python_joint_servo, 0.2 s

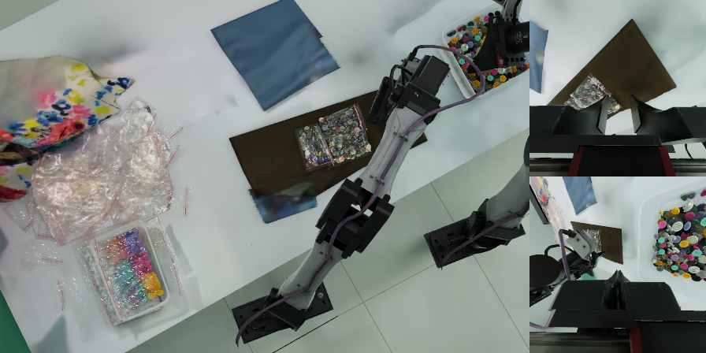R joints -32 113 99 -82 -42 -26, 330 -314 151, 29 60 -74, -3 -77 -64, 0. L joints -52 133 116 -62 -9 -9, 303 -122 48, 24 -4 -97, -65 -75 -13, 41. Camera 126 217 1365, 12 -4 -99, -36 -93 0
right.servo_j([-0.556, 1.977, 1.736, -1.427, -0.727, -0.456])
right.gripper.move(0.000)
left.servo_j([-0.904, 2.325, 2.023, -1.079, -0.163, -0.158])
left.gripper.move(0.041)

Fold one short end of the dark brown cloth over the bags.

left.servo_j([-0.955, 2.364, 2.083, -1.050, -0.288, -0.468])
left.gripper.move(0.036)
